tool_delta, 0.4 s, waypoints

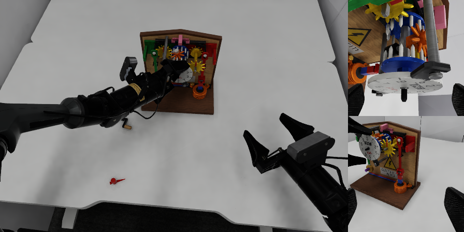R 203 483 250, -42 17 89, 90 1 43, 90. L 5 515 420, 70 29 66, 41 -91 -3, 90. Camera 702, 0 87 50, 100 0 0

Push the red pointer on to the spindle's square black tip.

R500500500501500499501 L502479467511501501501
